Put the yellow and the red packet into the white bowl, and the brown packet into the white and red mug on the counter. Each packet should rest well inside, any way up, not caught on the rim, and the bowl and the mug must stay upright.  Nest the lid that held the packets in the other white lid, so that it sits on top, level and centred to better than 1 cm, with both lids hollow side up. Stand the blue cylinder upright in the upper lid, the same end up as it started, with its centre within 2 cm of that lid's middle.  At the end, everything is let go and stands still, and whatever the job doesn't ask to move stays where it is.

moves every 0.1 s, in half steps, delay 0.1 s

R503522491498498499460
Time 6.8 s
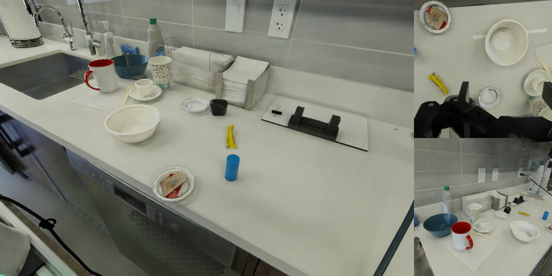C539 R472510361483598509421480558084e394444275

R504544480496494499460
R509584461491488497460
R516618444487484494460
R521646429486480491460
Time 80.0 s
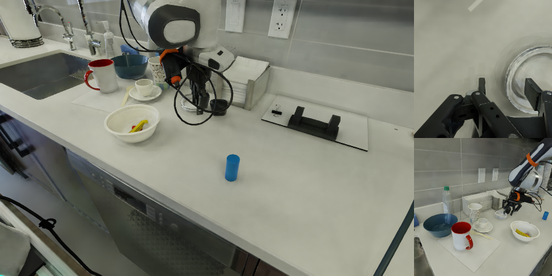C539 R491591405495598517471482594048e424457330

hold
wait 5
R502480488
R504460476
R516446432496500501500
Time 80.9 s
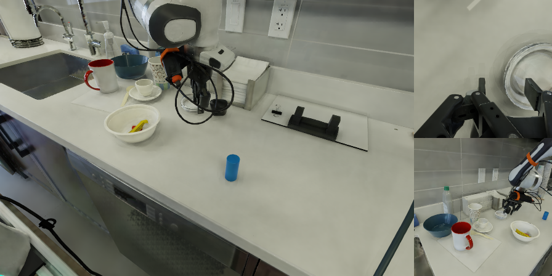C539 R492590405495598518471481594048e424456328

R526438389490498499500
R535446343486496498500
R535454318484496497500
R532462308482496496500
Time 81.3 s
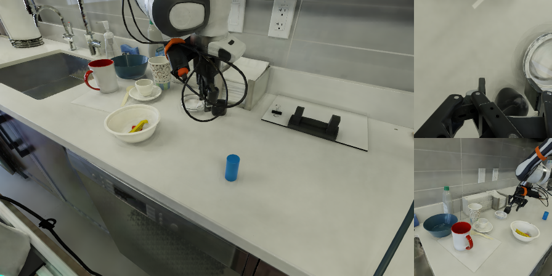C539 R499582390496599515471485594048e423452320

R528468307482496498500
R527468311484494499500
R528468313484494497500
R529470322484494497500
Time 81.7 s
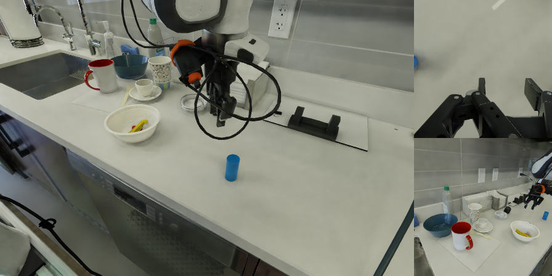C539 R507578363498600508470492595048e421448309

R527470330484496497500
R519474359488496498500
R513478384490496499500
R503486427492496499500
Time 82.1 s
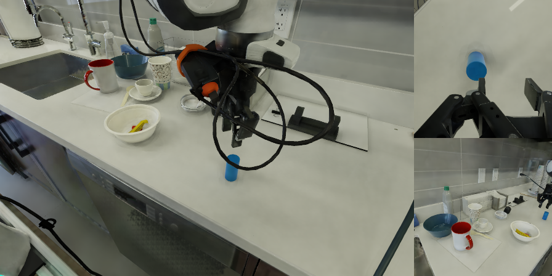C539 R513574339500600502469498595048e419446301

R495492458494496500500
R492496480494498500500
R490498486494498500500
R492498487494498500500
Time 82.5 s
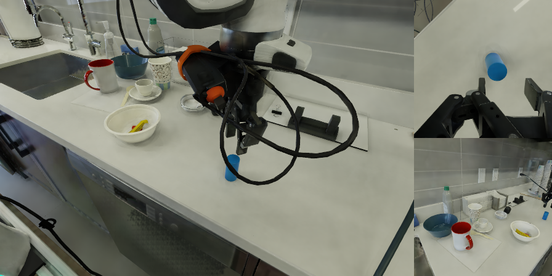C539 R513573337500600502468498595048e418445299

R492498487
R492498491
R494498494
R497498497
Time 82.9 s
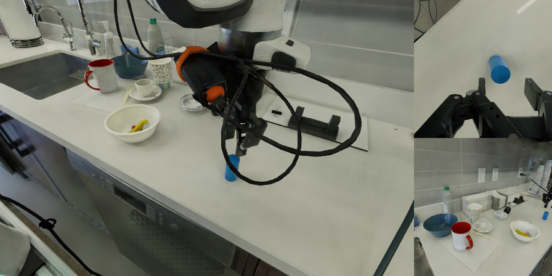C539 R512573335500600499467500594048e418445298

hold
hold
hold
hold
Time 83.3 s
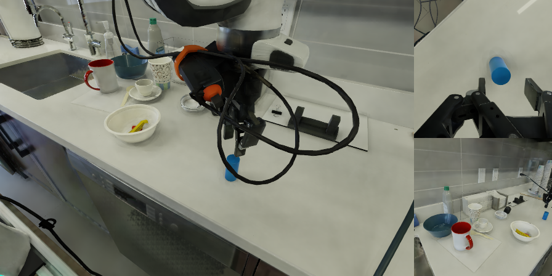C539 R512573335500600499467500595048e418445298

hold
R505524504
R509546505
R511570506
R514592509
R512588508
